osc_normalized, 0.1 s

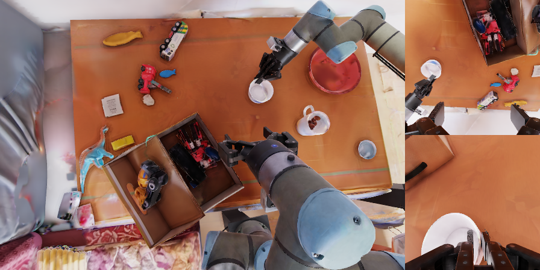R 610 238 59, -36 53 -77, 91 0 -42, 14. L 374 446 430, 48 0 -88, 2 100 1, 88. Camera 335 601 964, 10 -11 -99, -19 -98 9

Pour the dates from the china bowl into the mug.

[0.000, 0.000, -0.010, 0.000, 0.000, 0.000, 1.00, 0.000, 0.000, 0.000, 0.000, 0.000, 0.000, -1.00]
